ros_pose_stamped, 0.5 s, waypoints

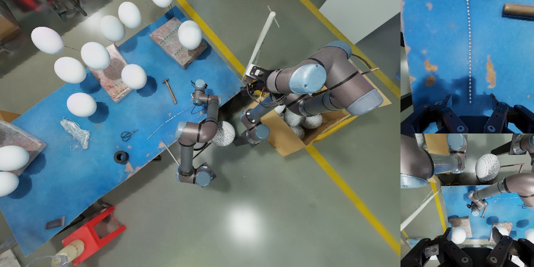R 263 -194 811, 48 -2 -88, 2 100 -1, 87. L 579 -134 50, -1 0 -100, 99 -14 -1, 81. Camera 134 157 1486, 12 -5 -99, -61 -79 -4
right_pose: {position: {x: 0.2633, y: -0.1939, z: 0.8107}, orientation: {x: 0.011, y: 0.969, z: -0.006, w: 0.247}}
right_gripper: {position: 0.0874}
left_pose: {position: {x: 0.5788, y: -0.1339, z: 0.0496}, orientation: {x: -0.754, y: -0.657, z: 0.001, w: 0.003}}
left_gripper: {position: 0.0805}

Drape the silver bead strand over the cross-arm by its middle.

left_pose: {position: {x: 0.5797, y: -0.1351, z: 0.0838}, orientation: {x: -0.754, y: -0.657, z: 0.001, w: 0.002}}
left_gripper: {position: 0.0876}
